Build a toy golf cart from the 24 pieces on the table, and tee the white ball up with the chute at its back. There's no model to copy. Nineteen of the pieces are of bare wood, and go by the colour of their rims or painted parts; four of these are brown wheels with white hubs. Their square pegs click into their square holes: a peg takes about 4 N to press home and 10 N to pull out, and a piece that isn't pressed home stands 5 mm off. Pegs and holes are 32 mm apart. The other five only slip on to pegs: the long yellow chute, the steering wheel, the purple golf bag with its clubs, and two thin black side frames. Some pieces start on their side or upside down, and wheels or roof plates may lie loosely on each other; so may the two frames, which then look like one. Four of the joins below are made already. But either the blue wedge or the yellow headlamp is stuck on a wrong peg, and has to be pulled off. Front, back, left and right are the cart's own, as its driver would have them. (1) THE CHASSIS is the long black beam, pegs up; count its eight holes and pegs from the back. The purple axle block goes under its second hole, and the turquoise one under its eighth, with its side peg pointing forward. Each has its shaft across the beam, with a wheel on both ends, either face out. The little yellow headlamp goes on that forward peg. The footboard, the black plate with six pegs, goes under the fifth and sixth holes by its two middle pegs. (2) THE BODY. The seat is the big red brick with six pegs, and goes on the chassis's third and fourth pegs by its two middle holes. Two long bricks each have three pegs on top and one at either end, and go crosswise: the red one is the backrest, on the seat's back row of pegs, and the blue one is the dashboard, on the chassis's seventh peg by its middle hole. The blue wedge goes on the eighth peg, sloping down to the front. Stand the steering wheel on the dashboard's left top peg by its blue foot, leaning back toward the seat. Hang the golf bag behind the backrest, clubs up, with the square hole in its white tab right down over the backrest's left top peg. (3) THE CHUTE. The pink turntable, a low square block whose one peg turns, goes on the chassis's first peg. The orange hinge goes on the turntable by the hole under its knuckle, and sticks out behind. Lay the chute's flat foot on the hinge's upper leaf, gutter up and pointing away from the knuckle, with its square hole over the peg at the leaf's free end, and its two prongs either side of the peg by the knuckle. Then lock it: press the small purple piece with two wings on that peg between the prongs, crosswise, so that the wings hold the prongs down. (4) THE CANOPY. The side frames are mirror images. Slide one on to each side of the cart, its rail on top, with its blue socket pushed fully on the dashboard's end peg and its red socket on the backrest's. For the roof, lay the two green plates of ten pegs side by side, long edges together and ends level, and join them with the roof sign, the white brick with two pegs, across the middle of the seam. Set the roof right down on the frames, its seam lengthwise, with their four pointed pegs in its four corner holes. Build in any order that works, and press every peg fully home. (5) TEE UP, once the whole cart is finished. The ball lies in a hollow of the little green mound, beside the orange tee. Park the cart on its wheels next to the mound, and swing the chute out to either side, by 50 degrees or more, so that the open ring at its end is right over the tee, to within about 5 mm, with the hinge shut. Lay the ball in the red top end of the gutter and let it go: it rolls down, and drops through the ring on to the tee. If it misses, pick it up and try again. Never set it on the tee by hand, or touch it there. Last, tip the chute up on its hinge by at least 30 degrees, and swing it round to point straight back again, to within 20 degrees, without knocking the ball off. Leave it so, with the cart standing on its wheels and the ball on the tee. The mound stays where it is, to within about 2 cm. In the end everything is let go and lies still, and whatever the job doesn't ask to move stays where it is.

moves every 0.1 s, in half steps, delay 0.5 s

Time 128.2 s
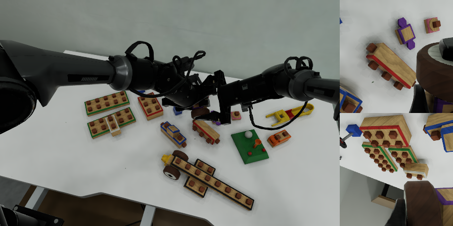C554 R519617339424564516507532406075 L522617340552580530585449489041

L483478489500500500505
L467454480500500500505
L447446478
L429454480
L419466482
R514484487505496497490 L449488478500514508500
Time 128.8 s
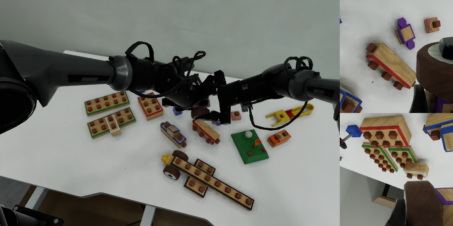C554 R519617339424564516507531405075 L521615339552580530585448489044

R527470474513492493490 L480502471504528511500
R544466454522486489490 L504514469507538513500
R560468443530482486490 L513518465507540513500
R552480453524486489490 L514516471504532511500
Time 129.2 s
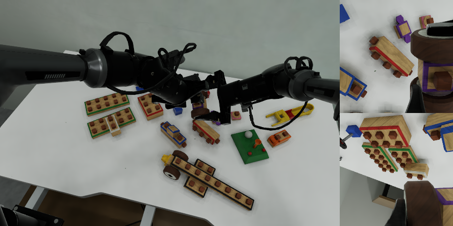C554 R519617339424564516507531405075 L512606335553579530584448487045

R552486453526484489490 L516520470504532511500
R557490448530482486490 L518524470507536513500
R548492455526486489490 L516520476504530509500
R552494453528484488490 L517518474504532509500
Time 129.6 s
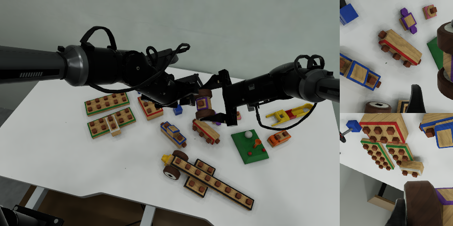C554 R524612334426565517514540409075 L511607332554580525583453472045

R557496448530484486490 L521520471506534511500
R548498457524486489490 L517518474504528509500
R550498455526486487490 L519520474504530511500
R555500448530484486490 L519522472506534511500
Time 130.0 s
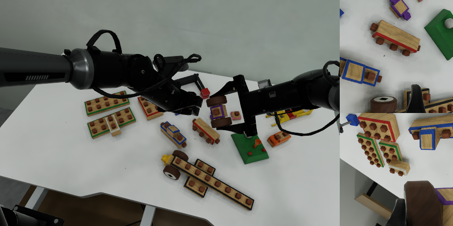C554 R532609326428566520524551417075 L514609327554582519579459455045

R546500454524486487490 L516518476506530511500
R549502451526484487490 L515520474506534511500
R554502446530482486490 L517522474507536513500
R543502452524482489490 L514520477506530511500
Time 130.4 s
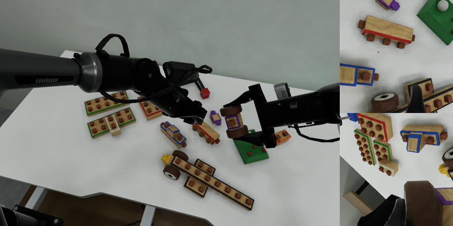C554 R540609319430567524532560427075 L516611324553584513573463442045

R544504448526480489490 L513524475507532513500
R549504441528480488490 L515526472509536513500
R541504449523484491490 L512522479506532511500
R540506447524482489490 L511524475507534513500
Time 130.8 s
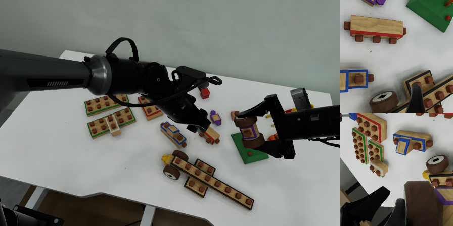C554 R549608312433568530542568439075 L520613319552585508563469429045

R545508442528480488490 L513526475509536514500
R537508452524482489490 L512522477507530513500
R539512449524482489490 L511526475507534513500
R544516444526480489490 L513528473509538514500
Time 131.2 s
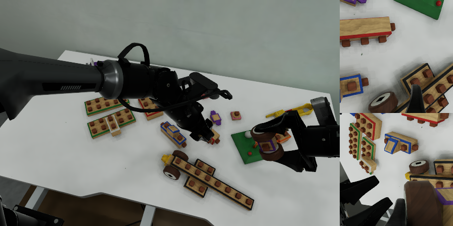C554 R558609304435568535552573455075 L523616315548587502550475417045

R533514452521484492490 L510524478506530511500
R528528456521484492490 L511526475507532513500
R529542453521484494490 L513530475509538514500
R519536463516486497490 L518534468511544516500
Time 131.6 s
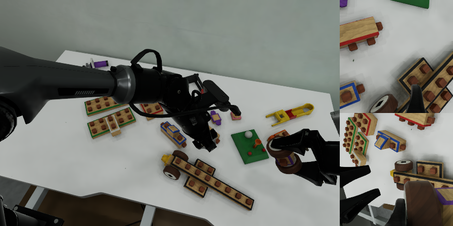C554 R566611297437567539560574470075 L525619311544590498535481408045

R505520476508490498490 L517538466512548518500
R495508487 L517540464512548518500
R492504489 L516542466512548518500
R492504489 L516544466512546518500
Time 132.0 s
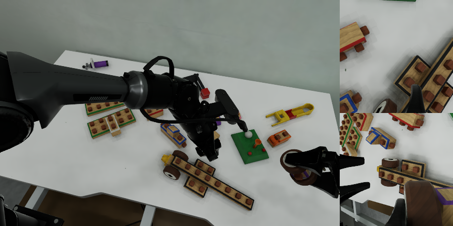C554 R572614291438566542565574482075 L528621308540591495521485403045

R492504489 L516546466511546516500
R494504491 L516550468511546516500
R495502495 L514554471511546516500
L506542480509532514500
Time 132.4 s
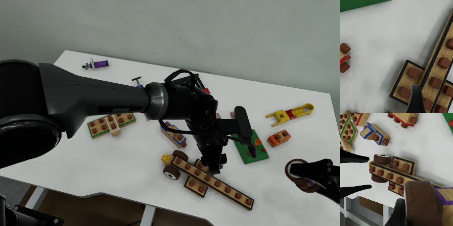C554 R574616289437565543567573487075 L533627301531595492493494400045

L501540485506524511500
L498538492504516509500
L499538494504514509500
L497534496504512507500
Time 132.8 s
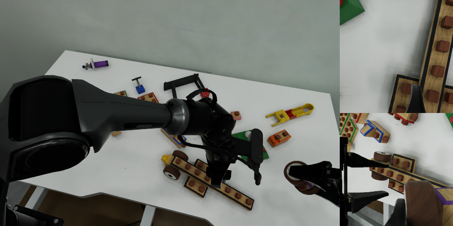C554 R573617288437565542567573487075 L537634295524597491470498405045

L497528496504510507500
L500524498503510505500
L502524500503510505500
L500524500503508505500
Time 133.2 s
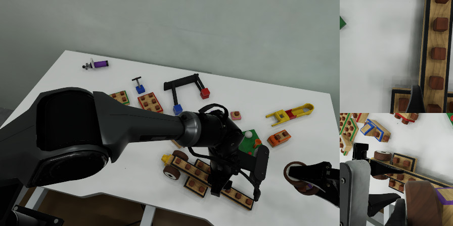C554 R573617288436565542566574487075 L537640293519598491461499408045

L500524500503508505500
L498518500503506504500
L498512502503504504500
L499508504
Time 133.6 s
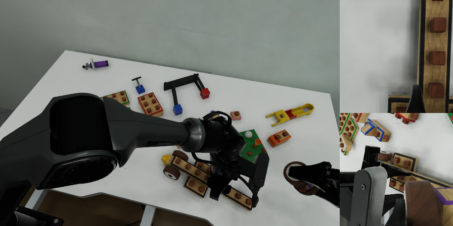C554 R573617288436565542566574487075 L537643292517598491457499410045

L497508505
L497508505
L496508503
L496506503
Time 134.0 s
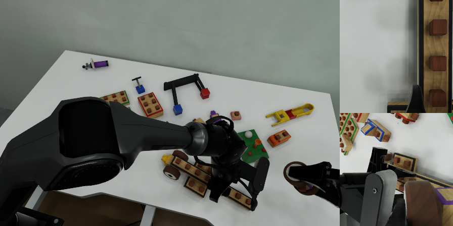C554 R573617288436565542566574487075 L538644292516598491455499410045

L498504500
hold
hold
hold
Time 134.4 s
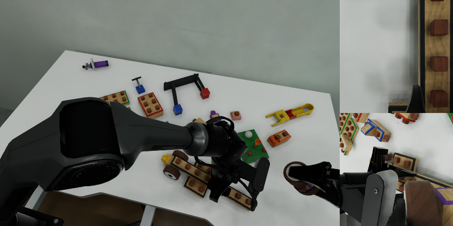C554 R573617288436565542566574487075 L538645292516598492455500411045

hold
L502514498
L504528497
L505532497
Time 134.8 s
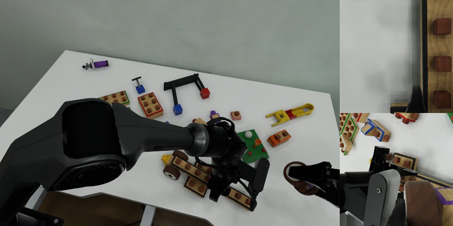C554 R573617288436565542566574487075 L538646292515598492454500411045

L508530498
L510522500
L511516502
L511516502
L511516502
L508516500
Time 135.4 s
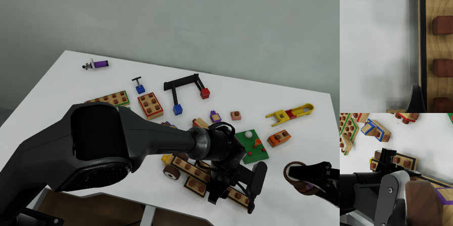C554 R573617288436565542566574487075 L537650292513599491454498411045

L508510500
L508504500
L506500501
L506500501
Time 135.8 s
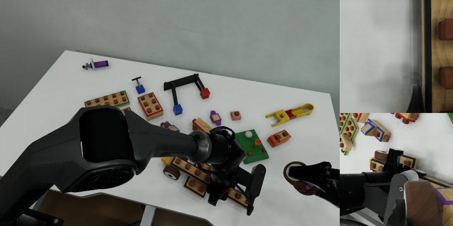C554 R573617288436565542566574487075 L538654292513599492454498411045

L506500501
L504500501
hold
hold
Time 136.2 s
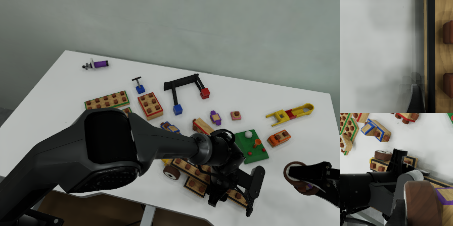C554 R573617288436565542566574487075 L538655291513599492454499411045

hold
L500500498498500498460
L500500498498500498460
L500500498498500500470
